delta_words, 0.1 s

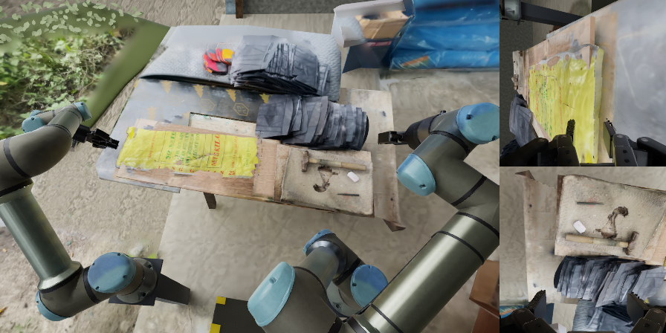R 432 664 459, 3 88 48, -100 1 4, 88. L -612 1040 698, 86 50 -8, -50 86 4, 34. Camera 1087, 0 87 49, 100 0 0

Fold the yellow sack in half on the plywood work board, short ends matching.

L right 6 down 8 near 6 tipaway 0 open 1
